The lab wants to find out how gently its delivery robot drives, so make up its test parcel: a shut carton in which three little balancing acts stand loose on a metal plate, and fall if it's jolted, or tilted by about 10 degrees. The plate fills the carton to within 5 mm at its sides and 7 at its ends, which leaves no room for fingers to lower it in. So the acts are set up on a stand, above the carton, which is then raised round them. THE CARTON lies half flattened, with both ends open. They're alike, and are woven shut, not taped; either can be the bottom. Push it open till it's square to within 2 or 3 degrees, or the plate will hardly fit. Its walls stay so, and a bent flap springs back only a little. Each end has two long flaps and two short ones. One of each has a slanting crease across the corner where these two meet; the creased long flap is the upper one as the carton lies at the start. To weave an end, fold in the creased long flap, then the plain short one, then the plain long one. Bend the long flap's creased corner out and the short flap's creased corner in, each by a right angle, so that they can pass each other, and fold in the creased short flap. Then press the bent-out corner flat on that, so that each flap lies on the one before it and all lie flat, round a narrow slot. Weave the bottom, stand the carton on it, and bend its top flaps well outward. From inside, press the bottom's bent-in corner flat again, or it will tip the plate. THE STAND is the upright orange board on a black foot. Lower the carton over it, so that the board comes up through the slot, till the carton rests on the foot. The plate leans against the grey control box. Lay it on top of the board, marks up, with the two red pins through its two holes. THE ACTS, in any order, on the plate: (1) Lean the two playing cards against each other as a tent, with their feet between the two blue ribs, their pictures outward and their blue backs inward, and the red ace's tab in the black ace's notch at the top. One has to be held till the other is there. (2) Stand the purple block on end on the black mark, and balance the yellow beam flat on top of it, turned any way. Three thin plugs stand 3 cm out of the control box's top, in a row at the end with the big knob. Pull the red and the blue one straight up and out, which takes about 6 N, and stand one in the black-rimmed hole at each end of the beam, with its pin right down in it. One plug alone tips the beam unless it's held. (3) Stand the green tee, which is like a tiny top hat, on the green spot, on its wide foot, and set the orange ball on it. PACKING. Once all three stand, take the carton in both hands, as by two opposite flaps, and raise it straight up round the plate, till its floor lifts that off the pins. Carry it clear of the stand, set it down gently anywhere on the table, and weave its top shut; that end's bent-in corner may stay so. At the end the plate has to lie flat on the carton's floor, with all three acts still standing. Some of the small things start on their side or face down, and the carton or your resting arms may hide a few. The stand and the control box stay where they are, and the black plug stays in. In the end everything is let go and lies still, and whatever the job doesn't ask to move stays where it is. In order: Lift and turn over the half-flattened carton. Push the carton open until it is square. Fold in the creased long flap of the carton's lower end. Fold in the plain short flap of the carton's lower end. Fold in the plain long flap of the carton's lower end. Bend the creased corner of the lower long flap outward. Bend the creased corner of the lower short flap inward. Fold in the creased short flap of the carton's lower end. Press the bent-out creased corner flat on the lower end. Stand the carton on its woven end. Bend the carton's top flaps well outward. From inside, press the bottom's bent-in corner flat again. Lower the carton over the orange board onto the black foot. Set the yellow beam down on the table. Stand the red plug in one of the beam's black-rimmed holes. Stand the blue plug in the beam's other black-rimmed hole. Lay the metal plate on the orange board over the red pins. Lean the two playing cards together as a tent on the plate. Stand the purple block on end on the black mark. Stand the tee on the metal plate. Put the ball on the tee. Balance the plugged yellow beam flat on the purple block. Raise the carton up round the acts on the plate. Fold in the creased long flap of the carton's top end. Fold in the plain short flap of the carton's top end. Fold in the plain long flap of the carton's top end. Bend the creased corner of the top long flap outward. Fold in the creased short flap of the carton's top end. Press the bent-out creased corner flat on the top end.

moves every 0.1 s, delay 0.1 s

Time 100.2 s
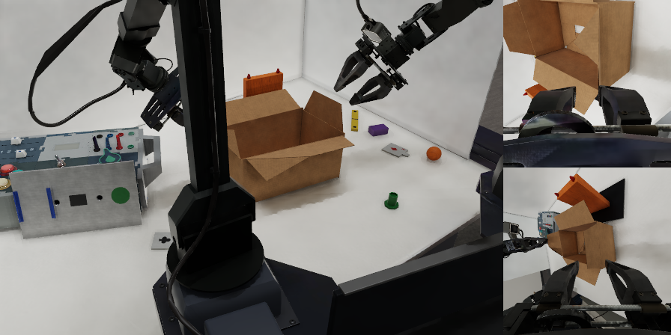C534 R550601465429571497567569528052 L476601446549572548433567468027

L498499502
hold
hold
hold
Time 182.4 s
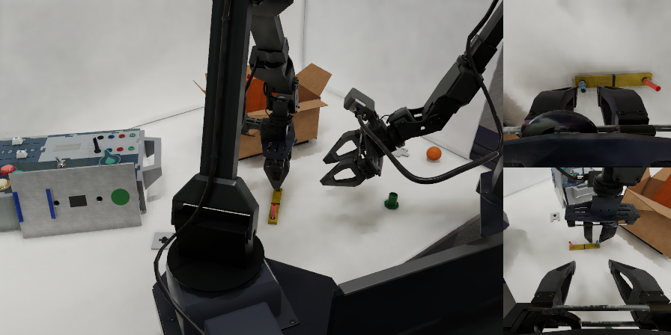C534 R539622431424563516524505597066 L513635440500600497480497402024

R517452521497507493500 L468463498499496499500
R509457521502507493500 L463471495499495500500
R503473515501502496500 L476482497500497500500
R502474515498502497500 L477485494499498500500
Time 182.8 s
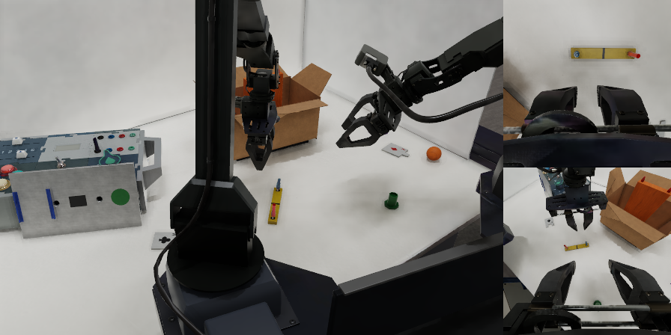C534 R545606436432570520533505594066 L503624440501600495485495401024

R500478513496502499500 L482488494
R500471517494506498500 L474486493499497500500
R498465520494507497500 L468485491498496500500
R499462523496506496500 L462483490497496500500
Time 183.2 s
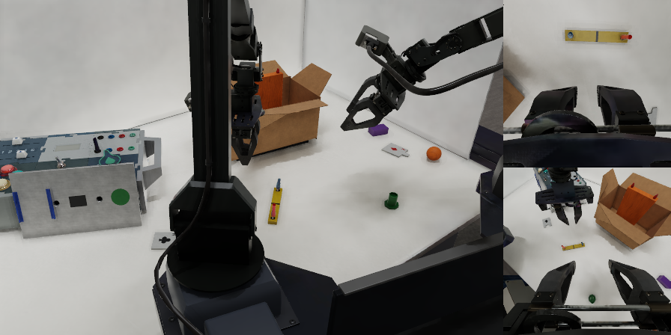C534 R547598441436574520537506593066 L494619438501600493488493401024

R499471519498504497500 L471487492498497500500
R497472522498505497500 L471487493498496500500
R495470526498506495500 L468486493498497500500
R495467531497507494500 L461485491498496500500
